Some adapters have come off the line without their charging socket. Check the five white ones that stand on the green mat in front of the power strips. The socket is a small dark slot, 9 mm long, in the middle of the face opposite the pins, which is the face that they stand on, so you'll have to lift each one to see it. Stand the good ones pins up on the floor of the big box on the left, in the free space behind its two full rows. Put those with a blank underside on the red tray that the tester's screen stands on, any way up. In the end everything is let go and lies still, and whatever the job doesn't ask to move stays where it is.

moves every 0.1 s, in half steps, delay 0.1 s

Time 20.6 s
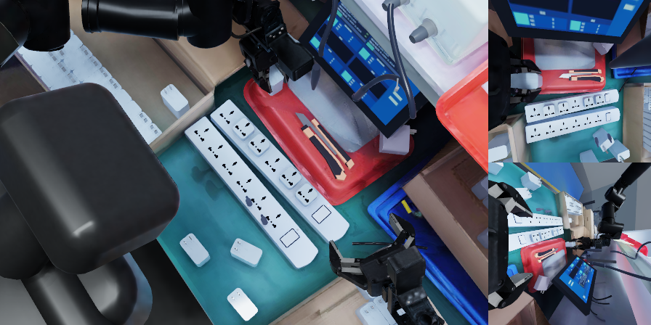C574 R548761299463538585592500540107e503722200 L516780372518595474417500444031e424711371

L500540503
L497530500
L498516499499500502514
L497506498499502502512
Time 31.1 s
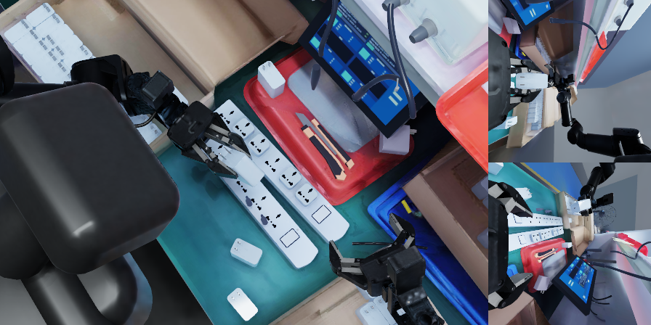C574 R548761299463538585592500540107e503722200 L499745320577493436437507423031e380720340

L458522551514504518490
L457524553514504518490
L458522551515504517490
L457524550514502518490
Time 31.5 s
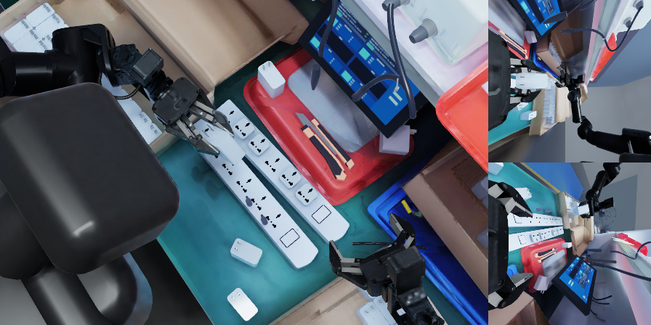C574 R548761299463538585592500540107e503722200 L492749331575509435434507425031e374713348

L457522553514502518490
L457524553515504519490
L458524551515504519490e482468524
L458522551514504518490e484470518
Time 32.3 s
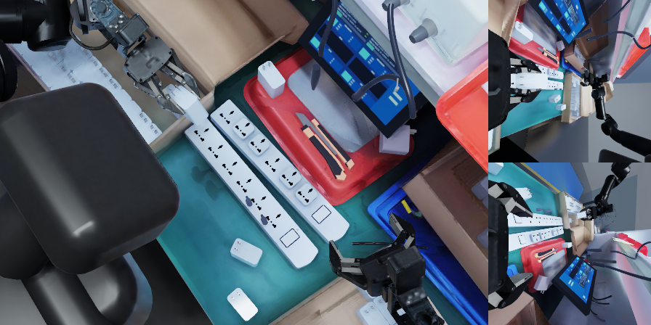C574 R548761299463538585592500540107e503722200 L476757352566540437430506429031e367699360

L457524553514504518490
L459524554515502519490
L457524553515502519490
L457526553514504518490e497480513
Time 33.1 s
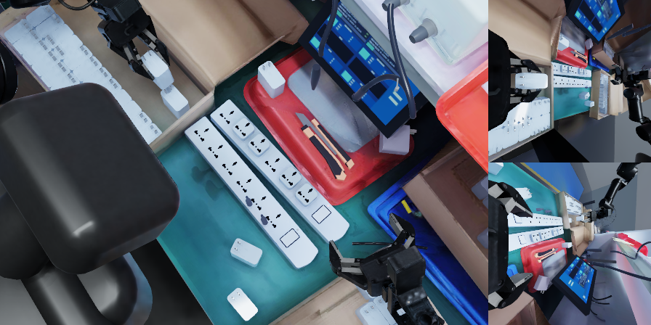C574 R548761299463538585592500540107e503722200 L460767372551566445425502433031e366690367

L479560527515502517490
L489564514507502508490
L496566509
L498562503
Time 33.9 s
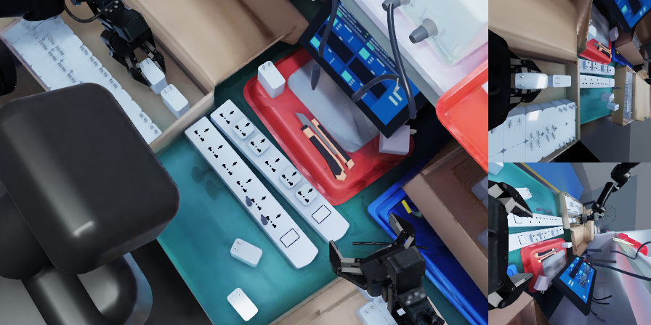C574 R548761299463538585592500540107e503722200 L455790378543575450424500435031e374700366

L498506499500500503512
L500502500500500500510
hold
hold
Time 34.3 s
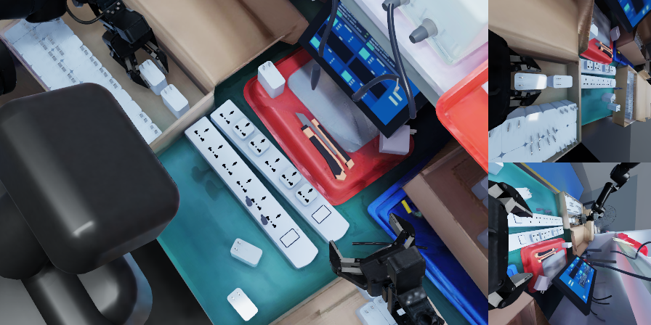C574 R548761299463538585592500540107e503722200 L456791378543575450424500435041e375701366

hold
hold
L498470499
L498438499
L506422492
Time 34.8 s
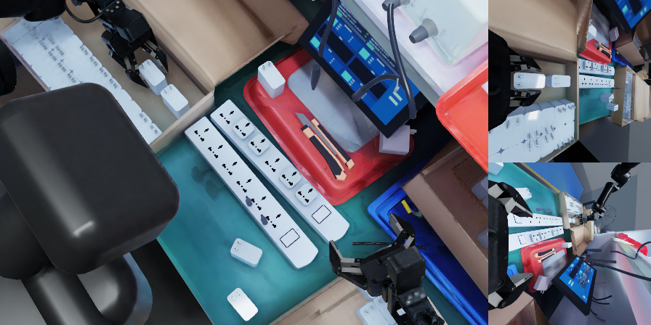C574 R548761299463538585592500540107e503722200 L456787378543575450425500434042e373699367

L510426480e468454506
L513436473e474466501
L513444473
L507468485
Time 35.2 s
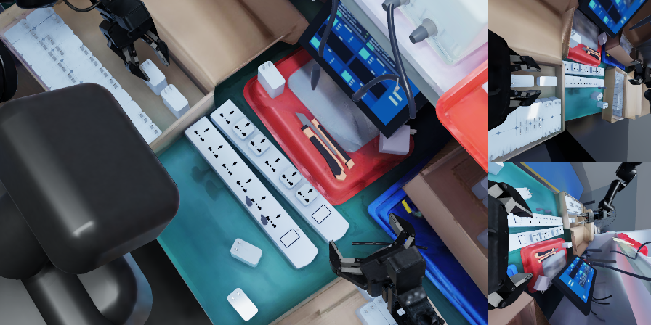C574 R548761299463538585592500540107e503722200 L459773375543575450424500434042e368690369

L499490494
hold
hold
hold
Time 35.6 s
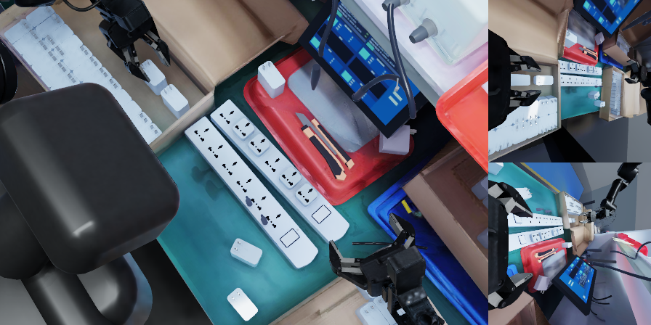C574 R548761299463538585592500540107e503722200 L459770373543575450424500435042e367688369

hold
L511500479500496500500
L524502455498494499500
L529502436497494498500
L528502431497494498500
L529500429497494498500
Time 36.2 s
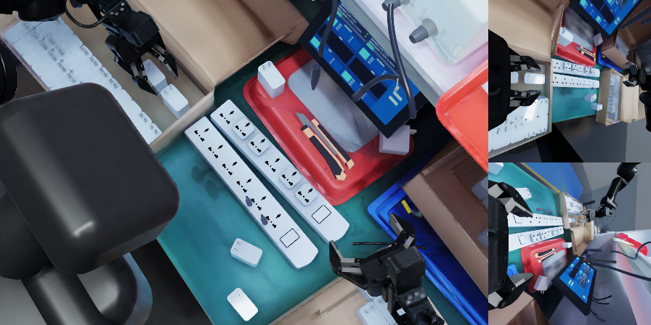C574 R548761299463538585592500540107e503722200 L464771365546575452428500431042e366690367

L529502429498492499500
L533500430498492499506
L535498428497494498506
L535498431498494496506e504540468
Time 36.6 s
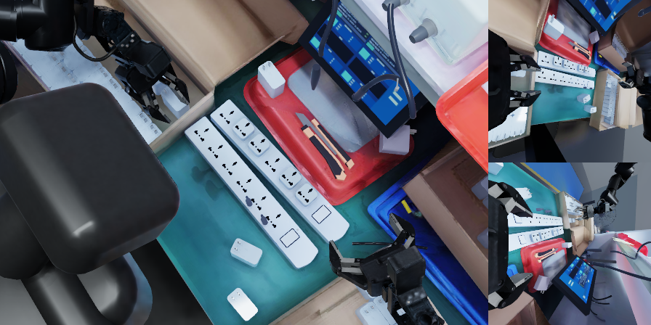C574 R548761299463538585592500540107e503722200 L470771352549574455432500427045e366695363

L533500430498494496500e505542464
L535498428495492496500
L535498431495492496500
L535498431498492496500
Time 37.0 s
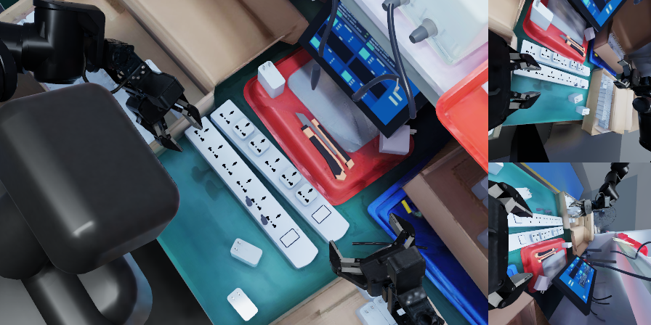C574 R548761299463538585592500540107e503722200 L476772338553573457437500423049e367702357

L535498431498494496500
L535496428497494498500
L536498430497492498500
L536498427496494495500
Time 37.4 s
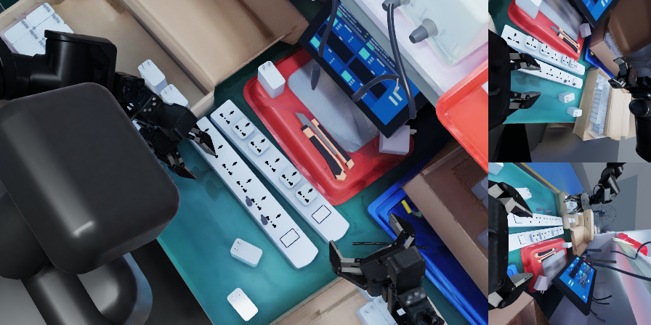C574 R548761299463538585592500540107e503722200 L482772326556572460442500419049e371710350

L535498428497494498500
L533500430497492498500
L536500430496492495500
L532508429497494498500
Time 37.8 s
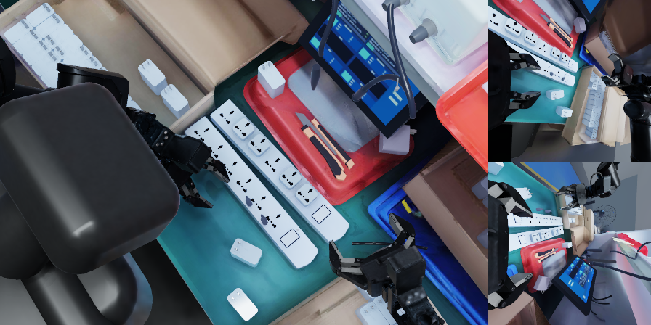C574 R548761299463538585592500540107e503722200 L489773312560570463447501415049e376717342

L532514432497494498500
L520508457
L515512464497496500500
L520516465
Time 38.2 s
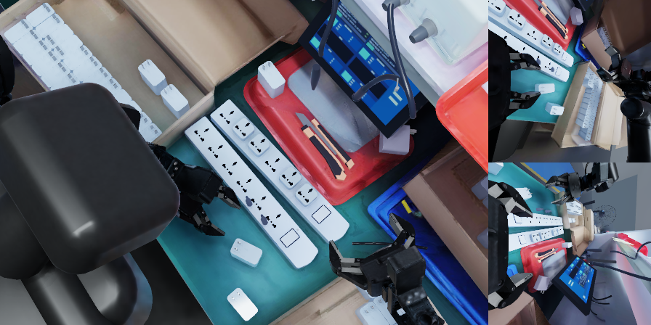C574 R548761299463538585592500540107e503722200 L494775302563569464451500413049e380722334

L518516456498496499500
L513510477e506508472
L509508479
L509510479498498499500
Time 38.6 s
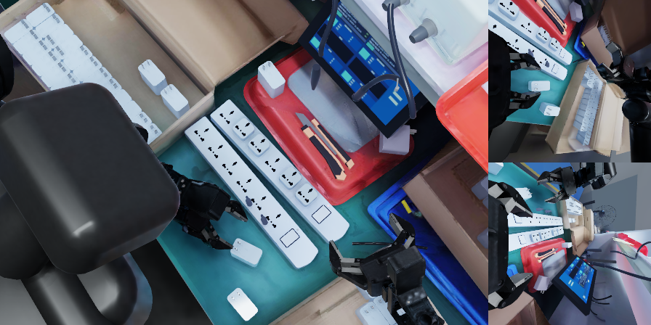C574 R548761299463538585592500540107e503722200 L497778296564569466453500412049e382724329

L509510479
L506508482
L504508485500498500500
L507506488
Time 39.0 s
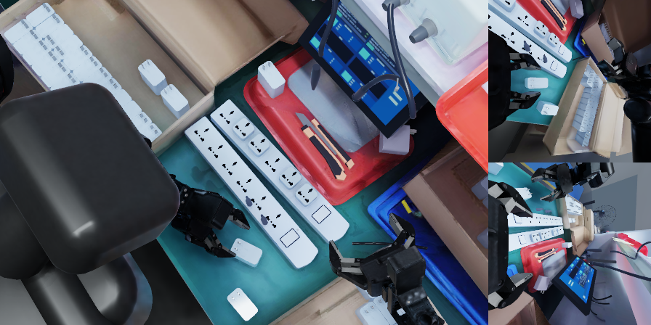C574 R548761299463538585592500540107e503722200 L498780293565569467454500411049e383725326

L505504486
L505504486
L506504489498498499500
L506502492
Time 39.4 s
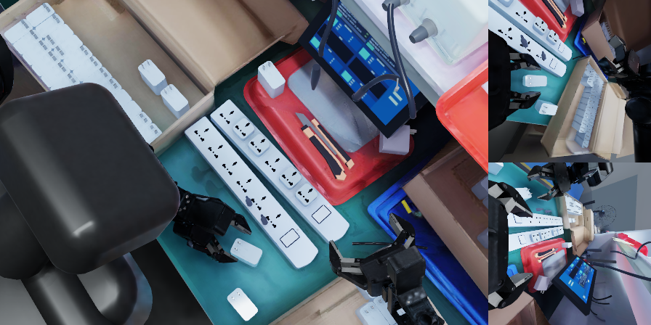C574 R548761299463538585592500540107e503722200 L499781291565569467455500411049e384725324

L502500494
hold
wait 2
L507524498500502500500
L514548495500504500500
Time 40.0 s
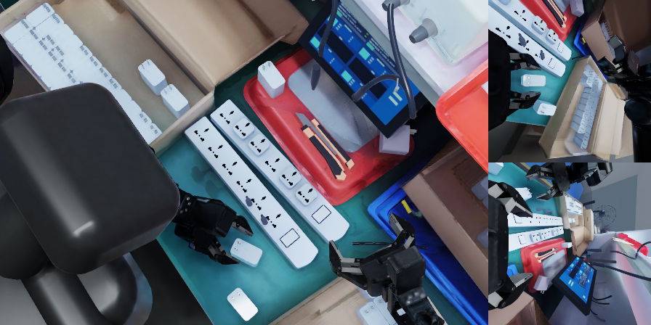C574 R548761299463538585592500540107e503722200 L500782290566568467455500411049e385726323

L515556497
L515552497
L511542496
L510532497
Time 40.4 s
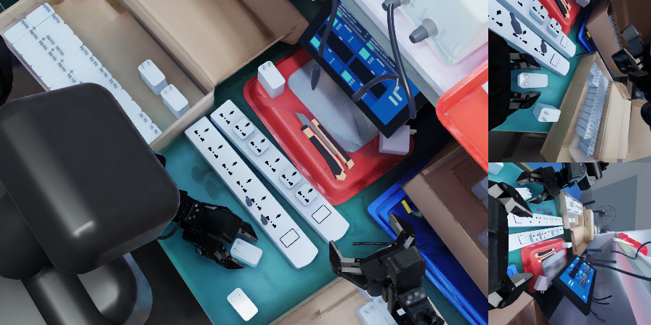C574 R548761299463538585592500540107e503722200 L502792289565568466454500411049e388727323

L507514498500502500470
L504504498500502500470e507502510
L503498500500500500480
L502500501500500500489
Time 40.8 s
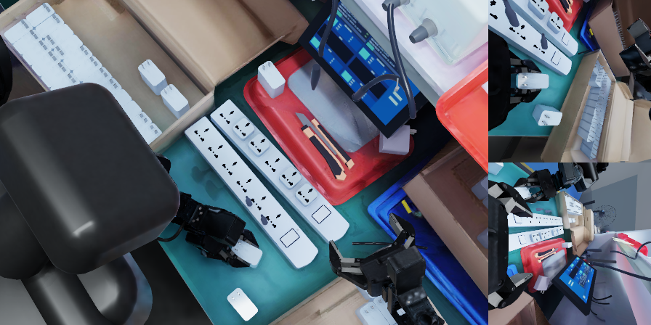C574 R548761299463538585592500540107e503722200 L503795289565568466454499411031e390728323

L502500501501500498489
L502500501501500498489
L502464501
L500426500498500499490
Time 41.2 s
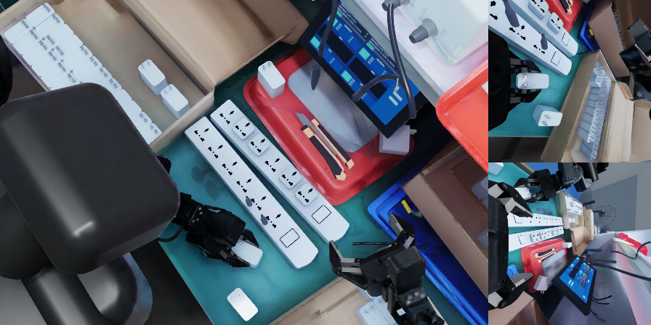C574 R548761299463538585592500540107e503722200 L503794289565569467454500411031e390728324

L504406501488502483490
L501412506480502470490
L495424526480500470490
L494426534479500471490
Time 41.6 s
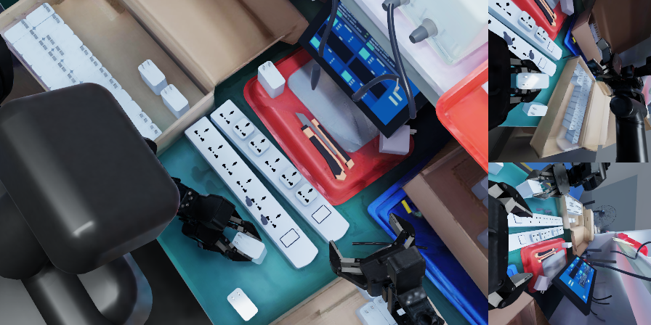C574 R548761299463538585592500540107e503722200 L504778289571558461453498412031e385725326

L496434542482500471490
L496444545482498474490
L496450545484498475490
L496450548484500475490
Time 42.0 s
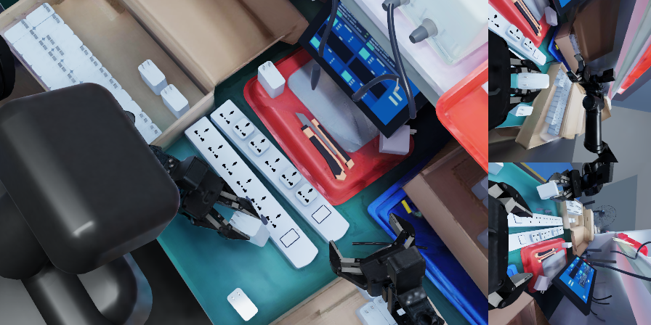C574 R548761299463538585592500540107e503722200 L504762297582532453452495413031e377721331

L496452548484500475490
L498452549484500475490
L498450546482500474490
L499448547482498474490
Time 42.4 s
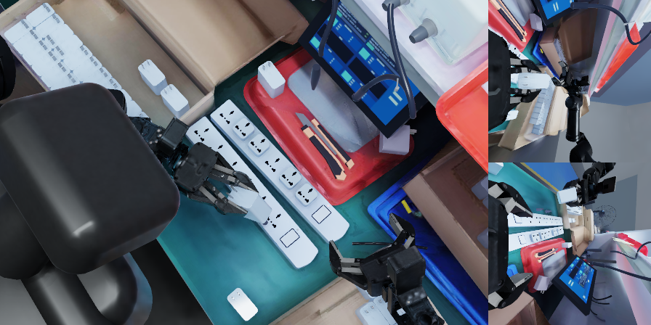C574 R548761299463538585592500540107e503722200 L503750305585509449449493414031e375719334

L501448548484498475490
L501446548484500475490
L503468530491500486490
L503492512e504506488
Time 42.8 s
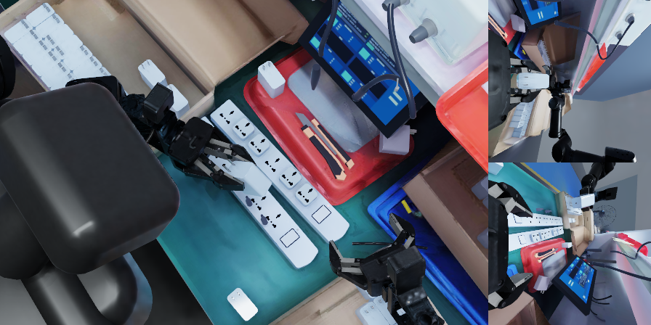C574 R548761299463538585592500540107e503722200 L503740314585488449448491415031e376720334

L502498504e503504487
hold
hold
hold
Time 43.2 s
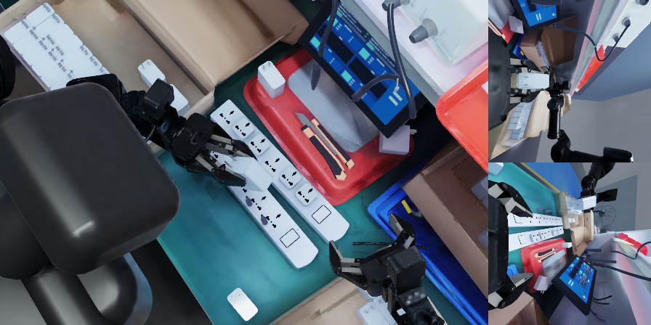C574 R548761299463538585592500540107e503722200 L503739315585487449448492415031e376720333

hold
L485506519505502504490
L472514537508504506490
L464520550511504511490
L460520552513504513490
L459518554513506513490
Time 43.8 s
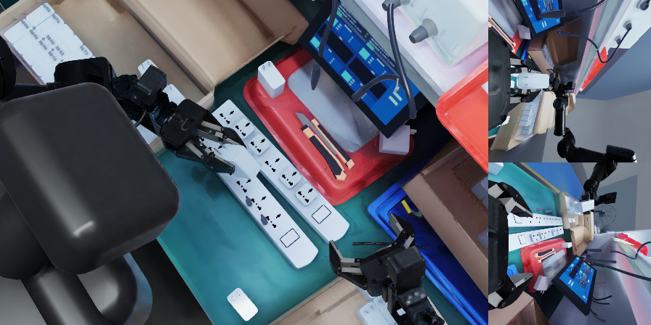C574 R548761299463538585592500540107e503722200 L499742321584493447446493416031e374717338

L459520554511506511490
L459520554511506511490
L459522554513506513490
L459522554513506513490e485474523
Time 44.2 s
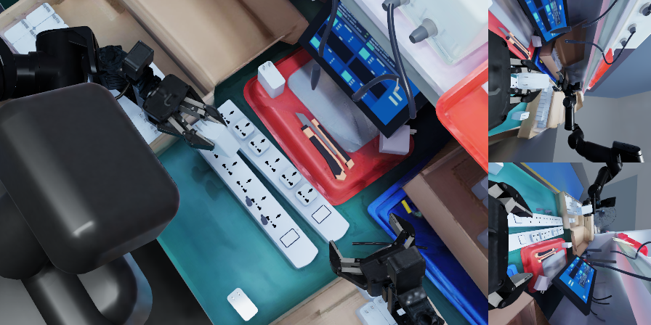C574 R548761299463538585592500540107e503722200 L490745331582504443443495418031e369711346

L459522554513506513490e485476519
L459522557511504511490
L459522557511506511490
L460522555513506513490
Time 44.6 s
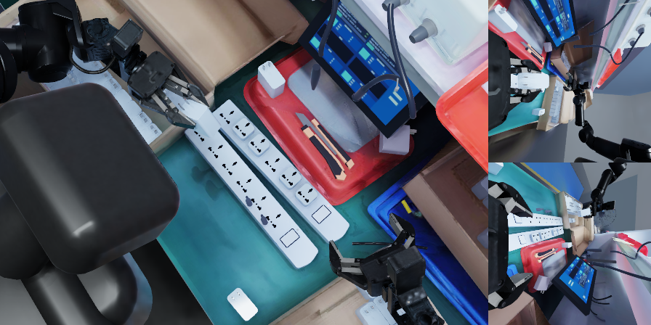C574 R548761299463538585592500540107e503722200 L481750343578518440439498421031e366704352

L460520555513504513490
L457520556511506511490
L457520556512506514490
L459520557513504513490
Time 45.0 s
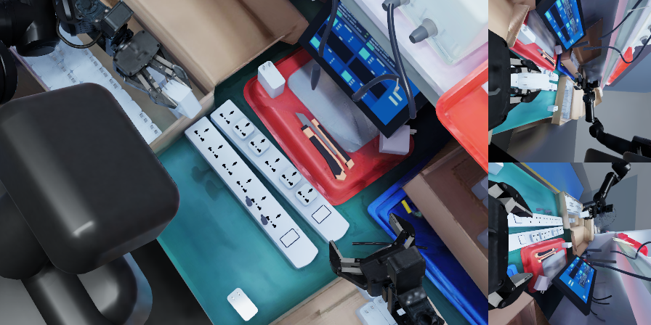C574 R548761299463538585592500540107e503722200 L473754354573530438436499423031e364699357

L457520556511506511490e497484513
L457522556511506511490
L462520556513504513490
L462518556513506513490
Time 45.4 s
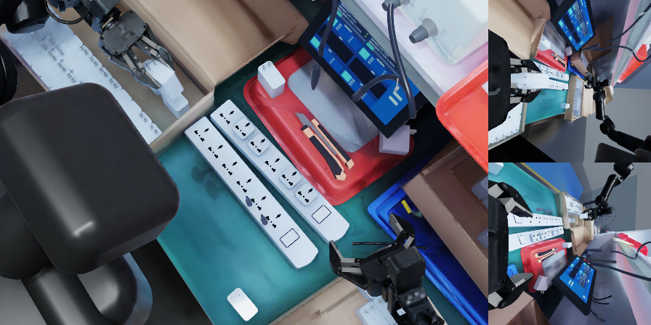C574 R548761299463538585592500540107e503722200 L464758365567541438432500426031e364695361

L460518555513506513490
L461520558513504513490
L461518558511506511490
L459520557511506511490e510500510
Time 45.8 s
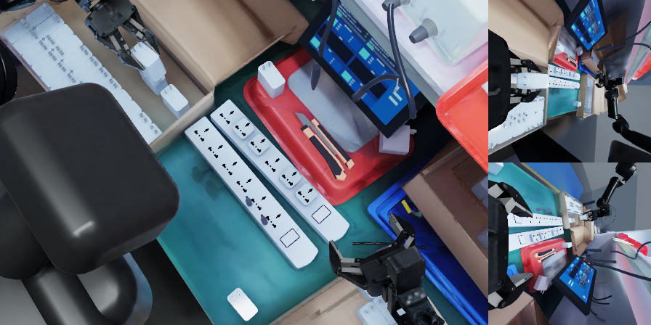C574 R548761299463538585592500540107e503722200 L456763376560552439429500429031e365692364

L463522558514506511490e511504509
L467528553513504510490
L471536548513504510490
L476550537511506511490
